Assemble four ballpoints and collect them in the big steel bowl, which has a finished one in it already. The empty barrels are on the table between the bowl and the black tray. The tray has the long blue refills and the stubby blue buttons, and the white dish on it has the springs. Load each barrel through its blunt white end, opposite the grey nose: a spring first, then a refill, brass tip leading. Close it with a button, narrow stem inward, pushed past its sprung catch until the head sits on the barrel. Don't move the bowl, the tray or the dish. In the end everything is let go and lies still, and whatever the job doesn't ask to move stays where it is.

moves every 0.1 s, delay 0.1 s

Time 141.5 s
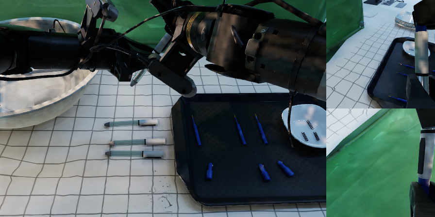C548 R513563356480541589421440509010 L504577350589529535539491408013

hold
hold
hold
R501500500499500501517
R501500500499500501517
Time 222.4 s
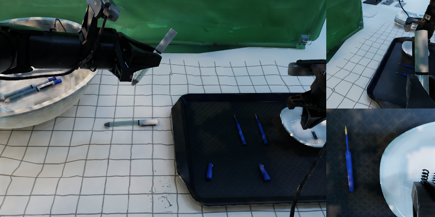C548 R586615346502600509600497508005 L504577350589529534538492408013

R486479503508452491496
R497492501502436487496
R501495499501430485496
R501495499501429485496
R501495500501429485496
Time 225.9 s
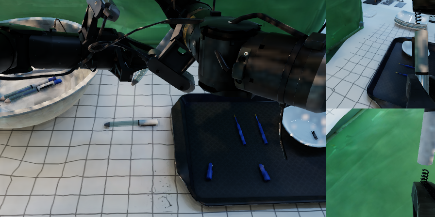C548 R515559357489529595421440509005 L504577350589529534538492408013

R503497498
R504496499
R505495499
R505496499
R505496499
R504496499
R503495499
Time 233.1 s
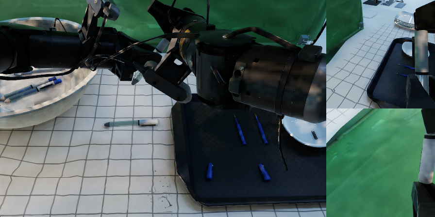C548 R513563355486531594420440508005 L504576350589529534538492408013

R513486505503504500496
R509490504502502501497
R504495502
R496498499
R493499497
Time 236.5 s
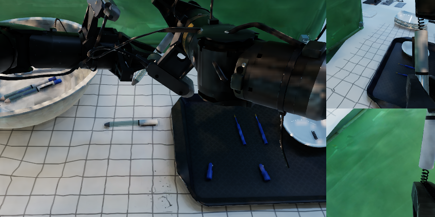C548 R516560356490528595421439509005 L504577350589529534538492408013

R498504499
R498503499
R497503498
R497503498
R497503498
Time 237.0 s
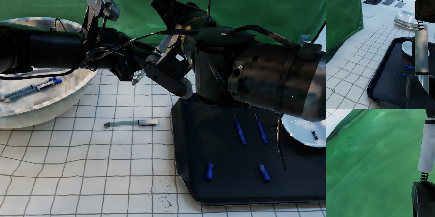C548 R515561355490528595421439510005 L504577350589529534538492408013

R496504498
R496506498
R495507497
R496506498
R497505498
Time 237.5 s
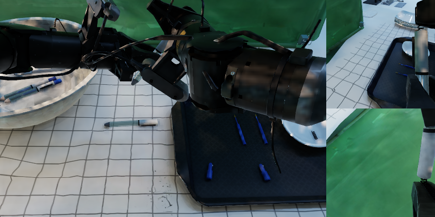C548 R514562355490528596421439510005 L504577350589529535538492408013

R498504498
R499503498
R499503498
R499503498
R500502499
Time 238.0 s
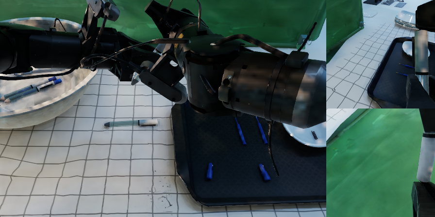C548 R513563355490528595421439510005 L504577350589529535538492408013

hold
hold
hold
R500500500500500500516
R500500500500500500516
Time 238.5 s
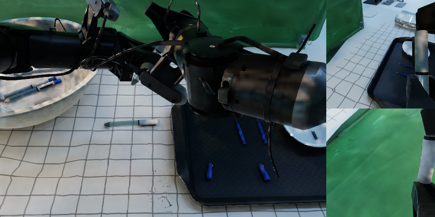C548 R513563354490528595421440510009 L504577350589529535538492408013

R500500500500500500511
hold
hold
hold
hold
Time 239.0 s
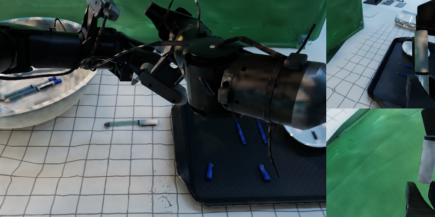C548 R513563354490528595421440510020 L504577350589529535538492408013

R515499502496502501500
R530498504492503501500
R529498504492502501500
R528511501488504502500
R524525497483505504500
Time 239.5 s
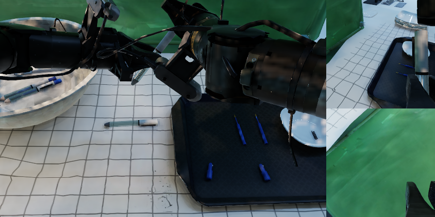C548 R521563355494536593422440518020 L504577350589529535538492408013

R516525496485504503500
R517528495484504503500
R520531494482505504500
R518525495485504503500
R519527495484505503500
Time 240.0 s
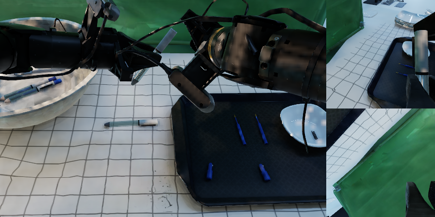C548 R528575353498557582426444537020 L504577350589529535538492408013

R521530494482506504500
R519524495485505503500
R520528494484505503500
R521533493481506503500
R517528495485505502500
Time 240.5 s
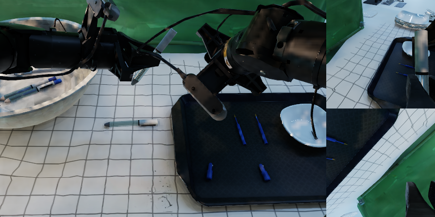C548 R536585351500573569432450553020 L504577350589529535538492408013

R511518497490520516500
R504508499496537531500
R502504500498551542500
R502503500499556545500
R502503500499557546500
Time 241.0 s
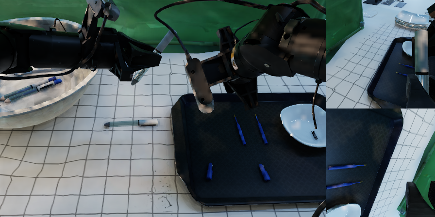C548 R538589350502578563486438577020 L504577350589529535538492408013

R502504500499557546500
R502504500499557546537
R502503500499557546537
R502503500500557546523
R501503500500557546505
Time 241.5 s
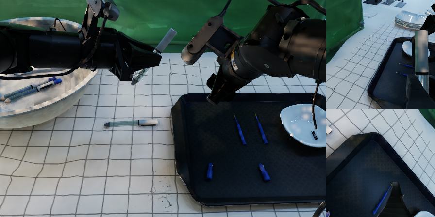C548 R538590349502579562578460548056 L504577350589529535538492408013

R509516497492542531500
R516528495485525517500
R516527495485510506500
R518530495484506504500
R519532494482506504500
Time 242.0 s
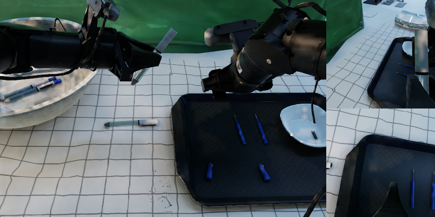C548 R543598347503587549598488515056 L504577350589529535538492408013

R515526496485504503500
R516527495484504503500
R515526495484504503500
R515524496485504503500
R512522497488503503500
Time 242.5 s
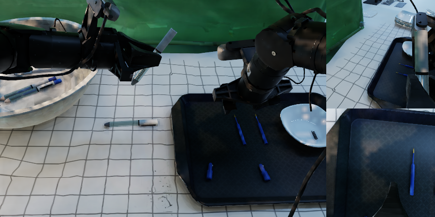C548 R550609345503596528599494510056 L504577350589530535538492408013

R508519498491502503500
R505516499494502502500
R504514499495502502500
R504512499495501501500
R504512499495501501500
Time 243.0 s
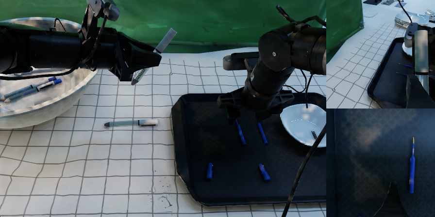C548 R552615344502598519600497508056 L504577350589530535538492408013

R504511499496501501500
R504510500496501502500
R504510500496501502500
R504508499497501501500
R502505499
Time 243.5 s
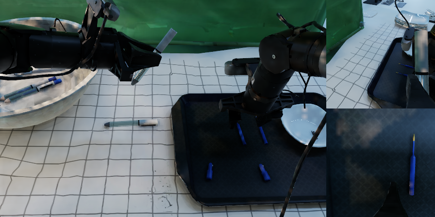C548 R553619344501599515600498506056 L504577350589530535538492408013

R501503499
R502503499
R502503499
R502503499
R501502500
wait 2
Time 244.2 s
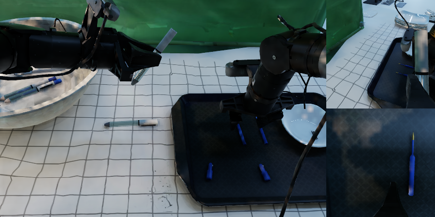C548 R554620344501599514600498506056 L504577350589530535538492408013

hold
hold
hold
R501507501500499500468
R502515502500499500468
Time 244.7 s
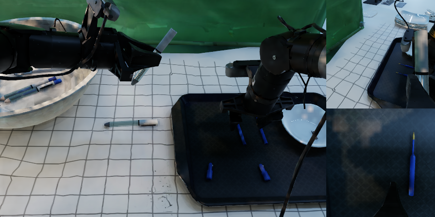C548 R554620344501599514600498506043 L504577350589530535538492408013

R501521503500499500482
R500522504
R499519504
R499516503
R499512503
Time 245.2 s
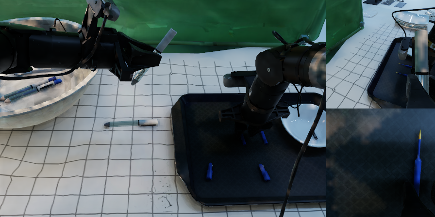C548 R555628344501599512600498507026 L504577350589530535538492408013

R499510503
R499508503
R499509502
R500508501
R500508500
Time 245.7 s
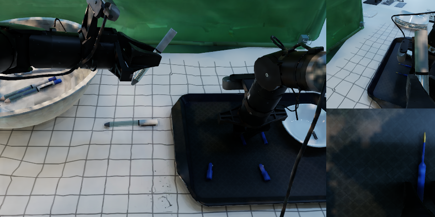C548 R554629344501599514600498507026 L504577350589530535538492408013

R500508500500500500475
R500508500500500500475
R501508498499500500489
R502508498
R502508498
